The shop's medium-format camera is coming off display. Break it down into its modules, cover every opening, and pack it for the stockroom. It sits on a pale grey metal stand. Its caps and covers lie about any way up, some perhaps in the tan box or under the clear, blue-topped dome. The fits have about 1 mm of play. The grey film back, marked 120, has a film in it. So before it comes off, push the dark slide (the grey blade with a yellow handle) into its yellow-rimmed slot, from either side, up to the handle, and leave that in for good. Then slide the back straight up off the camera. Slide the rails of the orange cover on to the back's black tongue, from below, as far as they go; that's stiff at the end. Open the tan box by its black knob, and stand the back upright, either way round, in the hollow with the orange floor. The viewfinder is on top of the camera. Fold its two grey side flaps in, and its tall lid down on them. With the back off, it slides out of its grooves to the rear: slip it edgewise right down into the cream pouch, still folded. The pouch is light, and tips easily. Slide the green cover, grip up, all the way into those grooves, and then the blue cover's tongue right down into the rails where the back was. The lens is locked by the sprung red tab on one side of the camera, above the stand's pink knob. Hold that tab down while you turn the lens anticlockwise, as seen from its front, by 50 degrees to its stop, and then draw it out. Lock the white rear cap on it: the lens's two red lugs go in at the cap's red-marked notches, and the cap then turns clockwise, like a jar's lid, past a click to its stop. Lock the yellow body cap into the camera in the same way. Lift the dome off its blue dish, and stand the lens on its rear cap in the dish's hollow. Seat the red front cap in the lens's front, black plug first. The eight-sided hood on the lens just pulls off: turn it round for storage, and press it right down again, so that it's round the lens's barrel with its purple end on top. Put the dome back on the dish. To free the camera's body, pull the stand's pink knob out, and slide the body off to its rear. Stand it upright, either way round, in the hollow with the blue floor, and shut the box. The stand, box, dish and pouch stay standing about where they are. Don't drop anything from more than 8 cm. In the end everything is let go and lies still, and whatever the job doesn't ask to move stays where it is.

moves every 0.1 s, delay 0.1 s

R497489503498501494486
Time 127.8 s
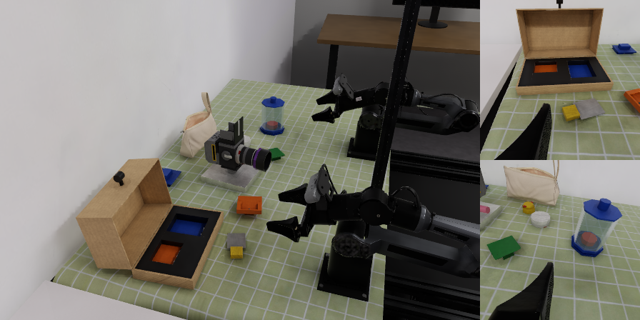C531 R567661593415542533532491594100 L524653444409523534534497594100

R494478506495503488486
R485468512493504483476
R478465516491505481482
R471473520491505481474
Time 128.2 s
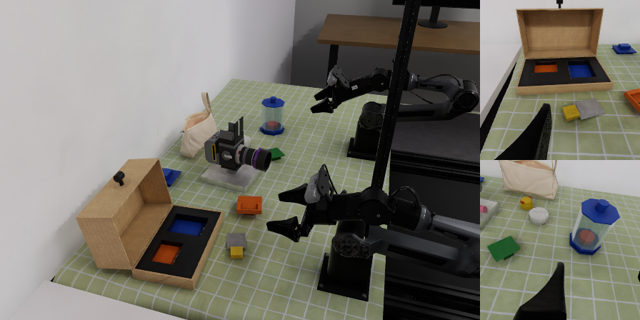C531 R565655595423555533533491594074 L524653444409523534534497594100

R467480521490504482482
R472488518493503486491
R471494519493502487491
R470498522493502487491
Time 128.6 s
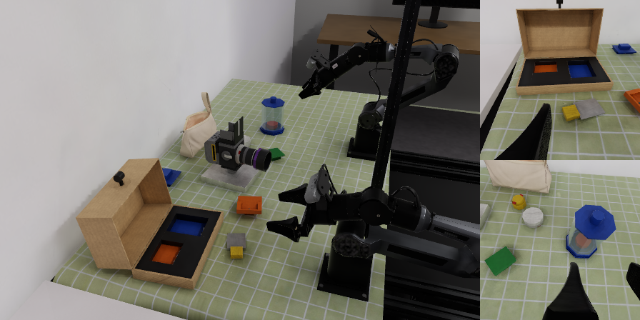C531 R557648600435570529536495593053 L524653444409523534534497594100

R469500523493502487495
R477500516495501491500
R482503513495501493500
R485506513496501494500
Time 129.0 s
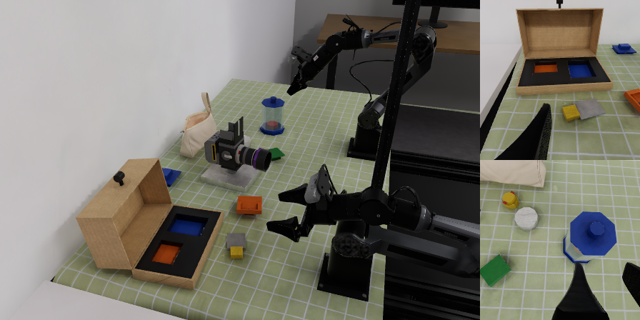C531 R548649607447581524538497593044 L524653444409523534534497594100

R484505513496500494500
R486505512497500495500
R488504510497500496500
R491503508498500497500
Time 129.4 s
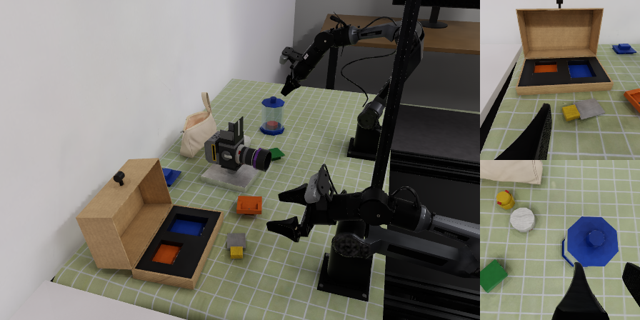C531 R543651610453585521538498593044 L524653444409523534534497594100

R492502507498500497500
R492501507498500497500
R492502507498501497500
R493502507498501497500
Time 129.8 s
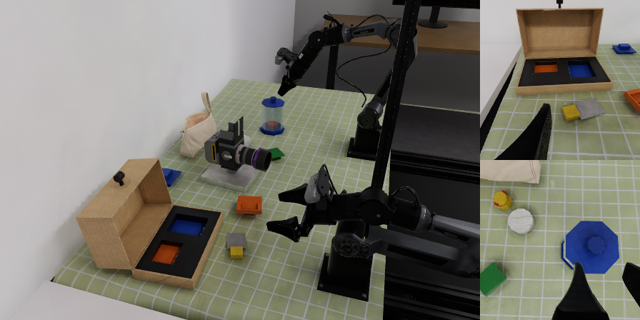C531 R541653612455587519538499592044 L524653444409523534534497594100

R495501505
R498500504
R499499503
R499499503
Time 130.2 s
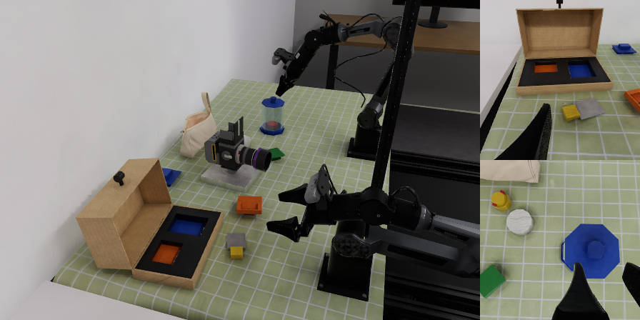C531 R540653612457588518538500592044 L524653444409523534534497594100

R499499503
R499499503
R499499503
R499499503
R499499502
hold
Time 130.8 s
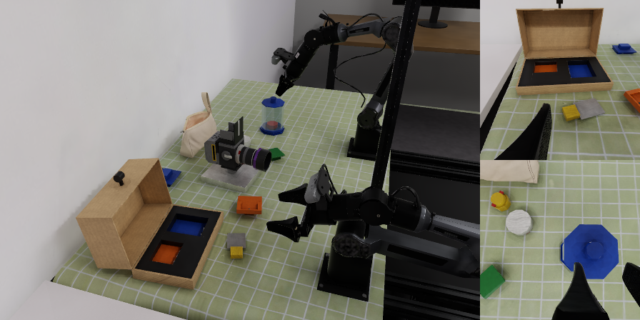C531 R539653613457589518538500592044 L524653444409523534534497594100

hold
hold
hold
hold
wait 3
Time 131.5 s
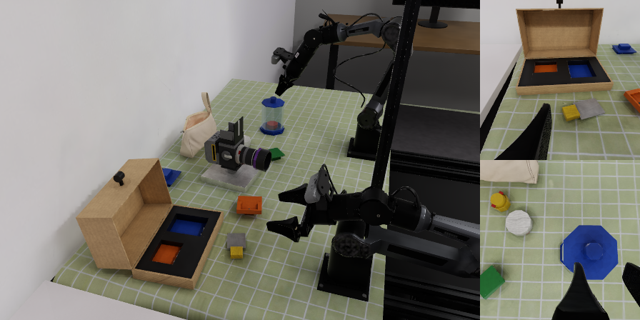C531 R539653613457589518539500592044 L524653444409523534534497594100

R496507502
R492513503501500501500
R490515504
R491513503
R493512501
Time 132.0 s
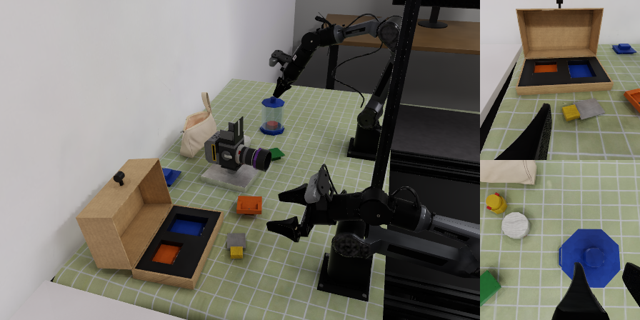C531 R538655614457589519539500592044 L524653444409523534534497594100

R494511500
R495511500
R495510499
R495510499
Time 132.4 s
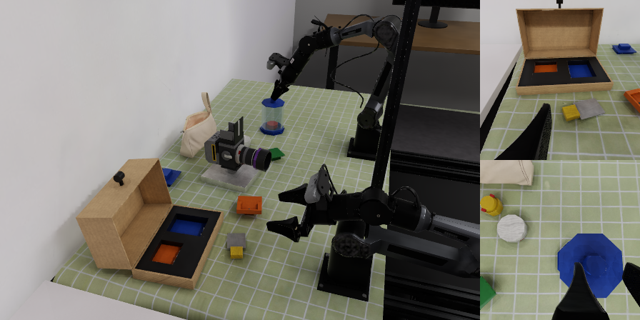C531 R536659616457588519539499592044 L524653444409523534534497594100

R495510498
R496509498
R497507497
R498505497
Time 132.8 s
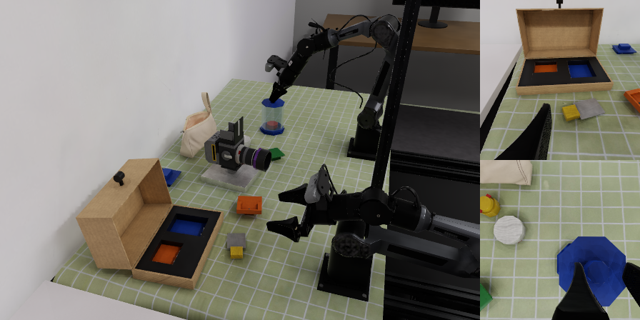C531 R534661616457588519539499592044 L524653444409523534534497594100

R499503496
R499503496
R499503496
R500503496
R500503497
R500503496
R499503496
R499503496
R499502497
R500502497
R500502497
R500503497
R499503497
R500502497
R500502497
R500503497
R500503497
R499502497
R500502497
R500502497
R499502497
R499502497
R500502497
R500502497500499501460
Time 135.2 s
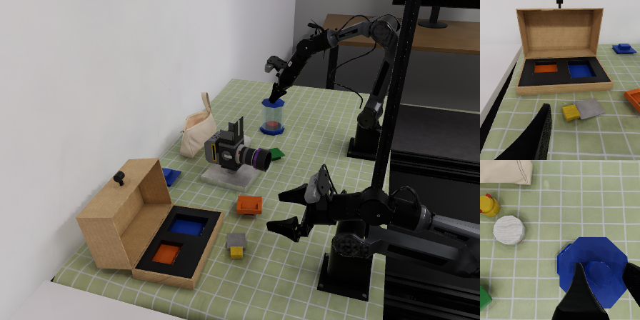C531 R534661616457588519539499592044 L524653444409523534534497594100

R500502497500499501460
R499502497500499501471
R499502497500499501479
R500502497500499501479
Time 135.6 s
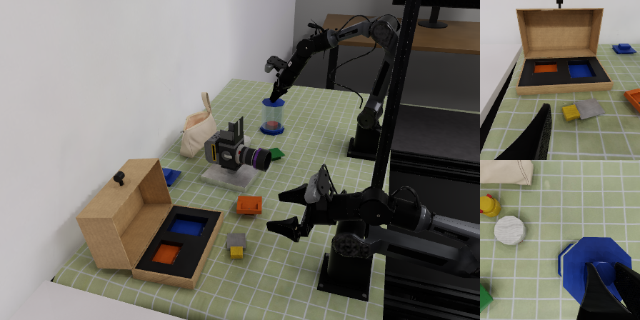C531 R534661616457588519539500592022 L524653444409523534534497594100

R500502497500499501479
R500502497
R500502497
R500502497
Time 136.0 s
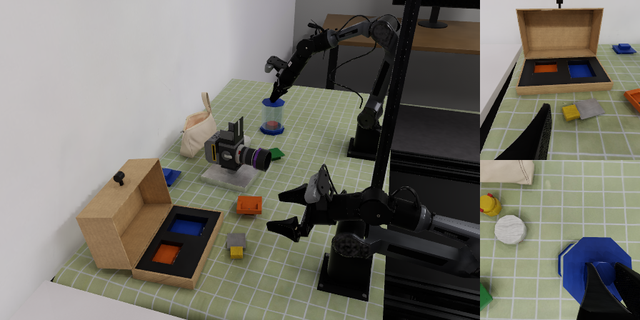C531 R534661616457588519538499592022 L524653444409523534534497594100

R500502497
R500502497
R500502497
R500502498
R500502498
R500502499
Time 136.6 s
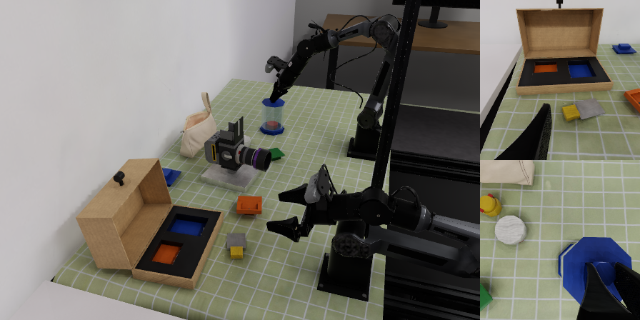C531 R534661616456588519538499592022 L524653444409523534534497594100

R500502498
R500495499
R500489500
R501481501
R500474501501500500490
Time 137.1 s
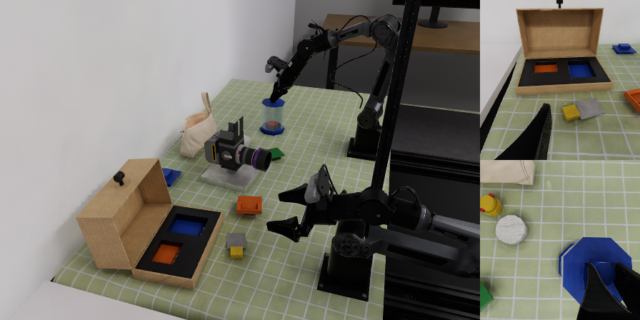C531 R534661615457588518538500592022 L524653444409523534534497594100

R500466501
R500461502
R505466510502503502490
R511472518503506502490
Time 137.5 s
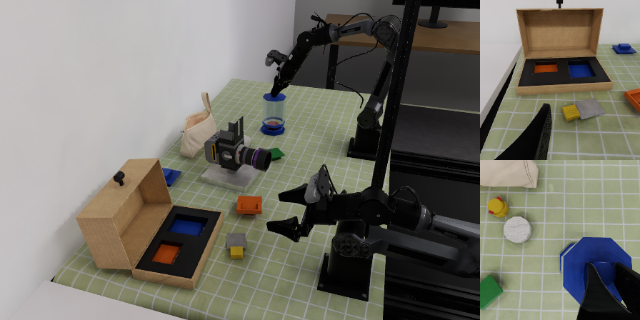C531 R535656615458589517539501592022 L524653444409523534534497594100

R521484528503510502490
R527491533503513502490
R530496536503514502490
R532500534503515501490
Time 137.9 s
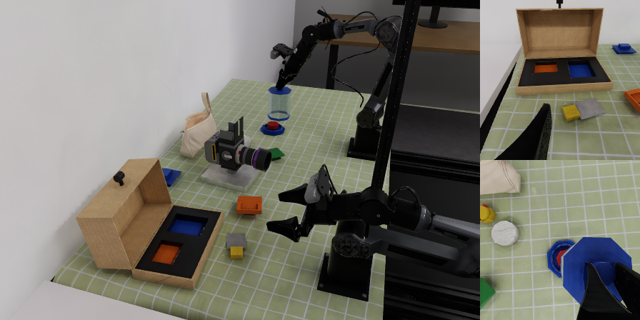C531 R540652621459589521547501588022 L524653444409523534534497594100

R532500533503515502490
R533499532504515502490
R535499530504515502490
R535499528504515502490
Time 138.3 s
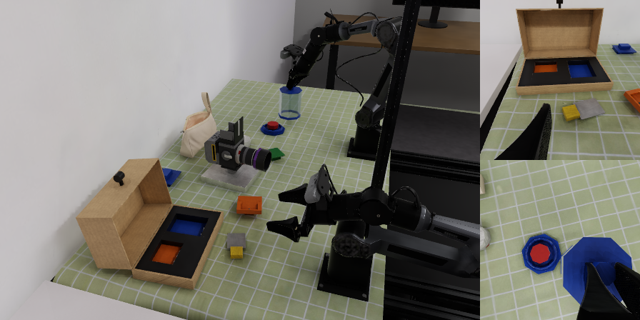C531 R553655631464589527563501578022 L524653444409523534534497594100

R533499525504514501490
R525497520504510501490
R521496516504508501490
R518496514504507501490
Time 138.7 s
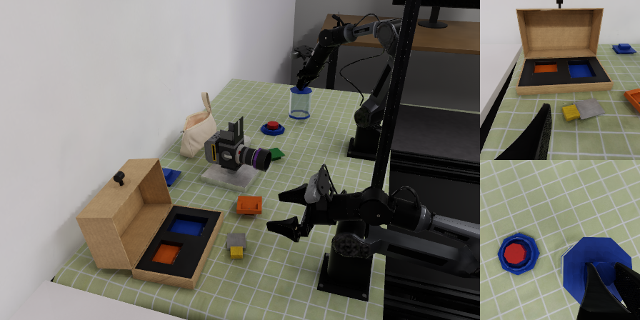C531 R564658636469589532573501568022 L524653444409523534534497594100

R516496512504506501490
R514495511504506501490
R512494510504504501490
R509493510504503501490
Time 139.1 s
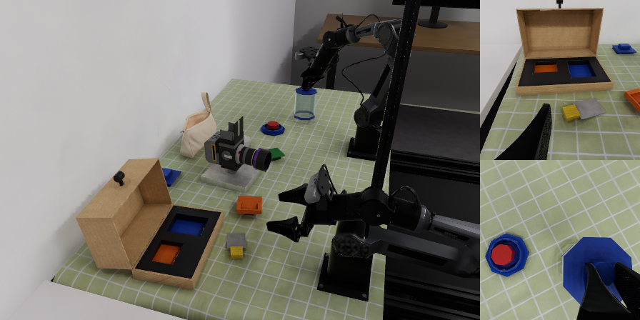C531 R569660638471589534577501563022 L524653444409523534534497594100

R505495508504502501490
R503498507504501501490
R502500506504501501490
R501500506504500501490
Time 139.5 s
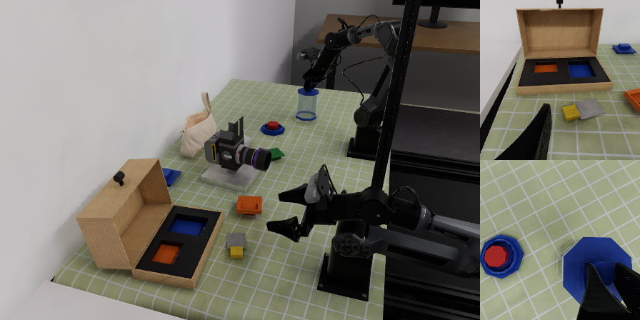C531 R571661639472589536580501561022 L524653444409523534534497594100

R500497506503500501490
R500495506503500500490
R500494506
R500494506
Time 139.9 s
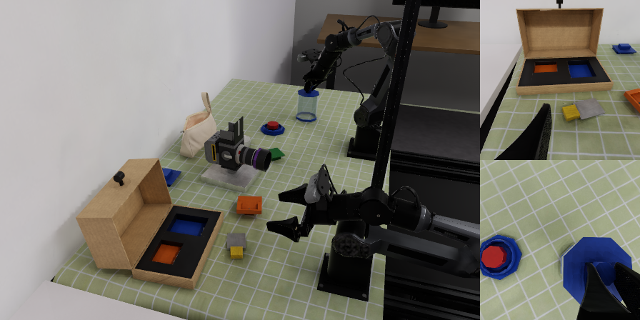C531 R571662639472589536580501560022 L524653444409523534534497594100

R499494505
R499494505
R499494505
R500494506
R500494506
R499494505
R499494505
R499494505
R499494505
R499494505
R499494505
R499494505
R499494504
R499495504
R499495504
R499495504
R499495504
R499495504
R499495504
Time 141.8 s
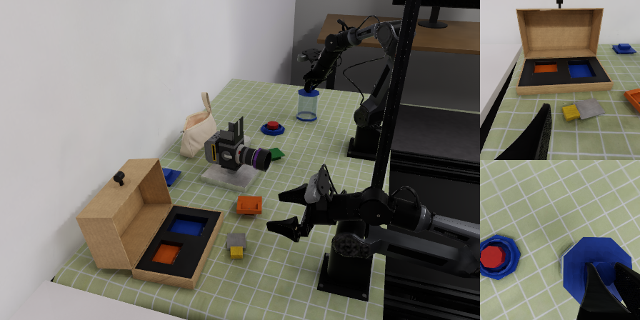C531 R571662639472589537580500561022 L524653444409523534534497594100

R499496503
R500498502
hold
hold
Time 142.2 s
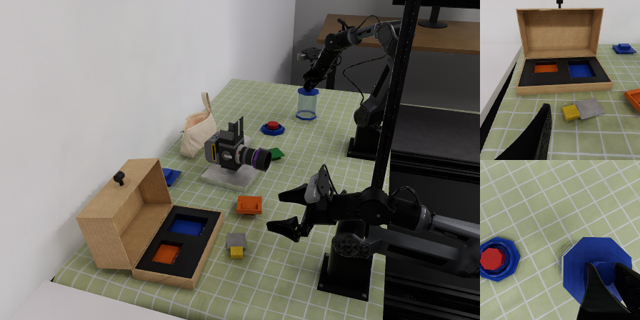C531 R571661640472588538579500561022 L524653444409523534534497594100

R500502500
R500505500
R500506500501500501490
R501510499
R501512497
R501512497
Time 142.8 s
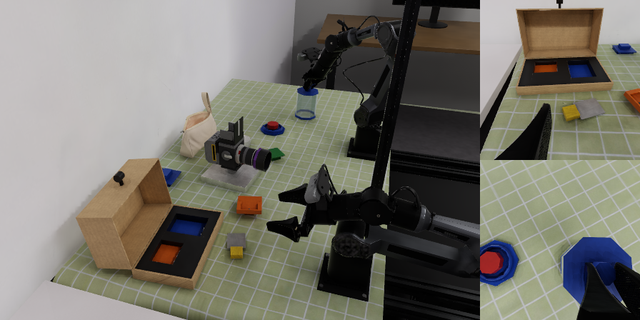C531 R571661641471587540580499560022 L524653444409523534534497594100

R501512497
R501510497
R501508497
R501507496
